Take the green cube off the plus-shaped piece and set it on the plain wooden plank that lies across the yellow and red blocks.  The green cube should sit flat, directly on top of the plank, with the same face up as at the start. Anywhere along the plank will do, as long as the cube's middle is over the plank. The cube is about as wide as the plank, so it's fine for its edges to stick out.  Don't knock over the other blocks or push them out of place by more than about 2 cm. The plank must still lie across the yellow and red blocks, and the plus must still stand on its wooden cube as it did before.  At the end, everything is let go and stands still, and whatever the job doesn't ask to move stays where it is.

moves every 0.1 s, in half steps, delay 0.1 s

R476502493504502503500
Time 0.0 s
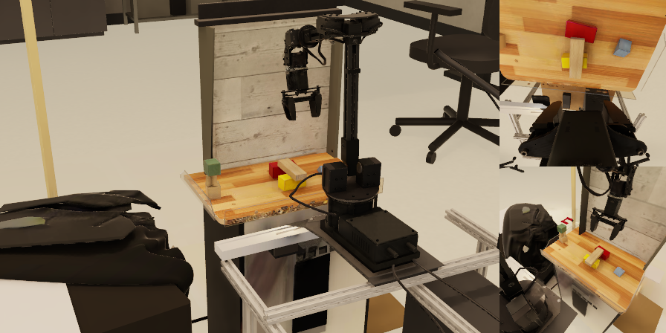C523 R530620586511596475413498450052

R450504484506504503500
R431508478508502502500
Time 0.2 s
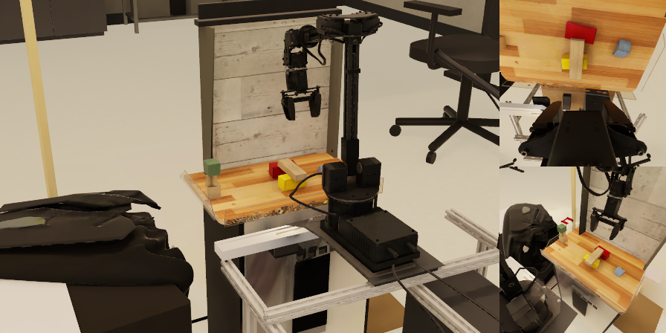C523 R529620586511597477413498451052

R420510473508500502500
R424512473506500503500
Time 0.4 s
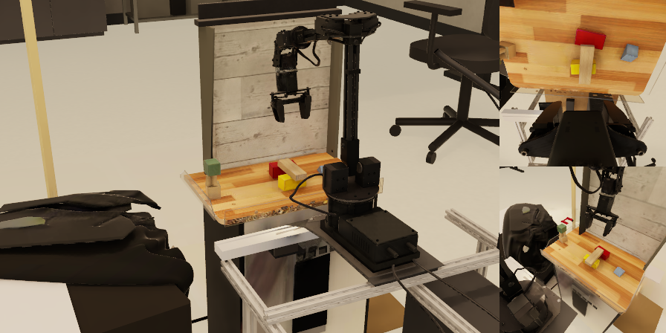C523 R522621584510598481412500453052

R426514472506500503500
R425516470506500503500
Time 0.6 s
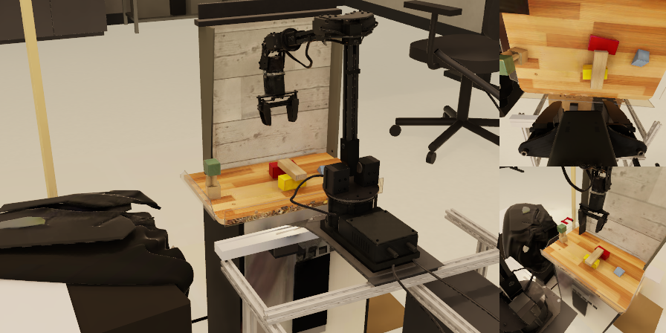C523 R515622583509598484412500453052

R428516471506500503500
R428520471505500504500
